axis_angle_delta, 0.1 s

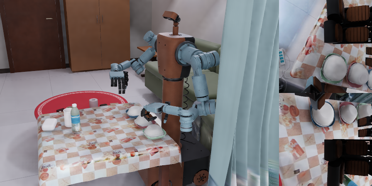R 356 -140 211, -12 -2 -99, -57 -82 9, 97, tips -76 -57 119, -102 -167 116, -79 -180 112, -14 -81 60, 5 -92 52. L 290 354 168, -9 5 -99, 71 -70 -10, 122, tips -78 54 118, -107 191 103, -82 203 99, -12 82 61, 8 92 54. Camera 905 1736 894, -32 -88 -34, -94 34 0

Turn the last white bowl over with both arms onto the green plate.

right position: 0.0 0.0 0.0; gripper: 10.0; thumb: 0.0 -0.1 0.0; index: 0.0 0.0 0.0; middle: 0.0 0.0 0.0; ring: 0.0 0.0 0.0; little: 0.0 0.0 0.0
left position: 0.2 0.3 0.1; rotation: -0.25 -0.50 0.83 0.3; gripper: 12.3; thumb: 0.1 0.0 0.0; index: 0.0 -0.1 0.0; middle: 0.0 -0.1 0.0; ring: 0.0 0.0 0.0; little: 0.0 0.0 0.1
